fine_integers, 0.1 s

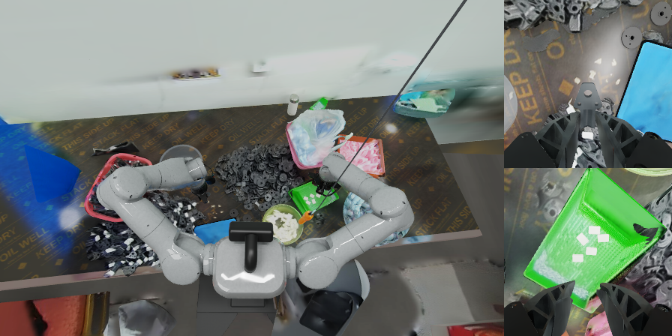R 407 -330 138, 8 -2 -100, 42 91 1, 30. L 330 232 139, -3 -2 -100, -87 -49 4, 15. Camera -134 3 1358, 46 0 -89, 3 -100 2
40683,-33007,13777,6553,29832,-62,3031,32984,23179,13902,26860,-15673,-270,1486

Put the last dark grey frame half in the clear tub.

40698,-33019,13778,6548,29844,-71,3049,38208,27904,16131,27327,-16242,-318,0
